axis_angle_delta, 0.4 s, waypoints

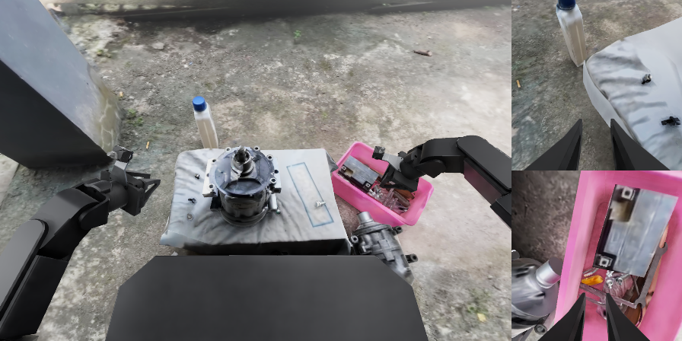R 523 -366 164, 8 20 -98, 88 -47 -2, 20. L 471 275 278, 67 -36 -65, -47 -88 0, 29. Base. Camera 217 25 771, 50 -1 -87, 0 -100 1

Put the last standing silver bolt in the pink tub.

right position: -4.3 11.6 8.4; rotation: 0.30 -0.21 0.93 9.1; gripper: 2.7
left position: 0.0 0.0 0.0; gripper: 3.0
base: 0.0 0.0 0.0
